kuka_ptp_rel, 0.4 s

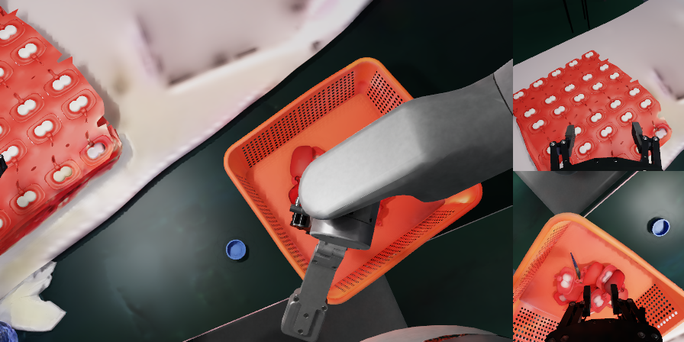R joints 121 22 -125 -128 38 32 48, 237 -52 131, 0 0 -100, 61 79 0, 24. L joints 6 61 -19 -123 -74 59 10, 465 324 268, 80 -19 -57, -26 -96 -4, 71. Camera 179 68 989, 19 -8 -98, -38 -92 0

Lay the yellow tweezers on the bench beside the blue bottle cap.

R: PTP_REL {A1 -0.23, A2 7.09, A3 -6.21, A4 -5.14, A5 -12.07, A6 -6.04, A7 1.06}
R: GRIP(18.3)
